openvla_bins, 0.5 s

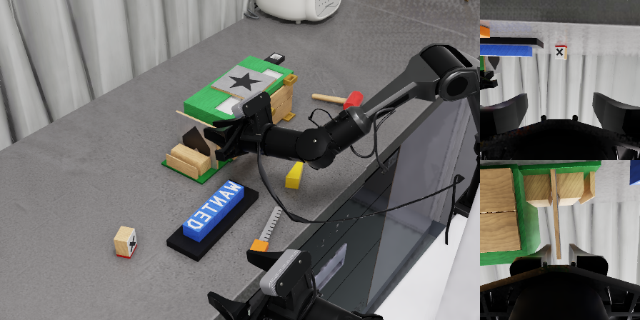R -50 -58 1184, -82 -18 54, -55 47 -69, 23. L -5 177 894, -78 -28 56, -61 52 -59, 89. Camera 806, 0 -78 -63

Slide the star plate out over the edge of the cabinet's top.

147 103 113 61 96 127 68 128 128 128 128 128 128 255
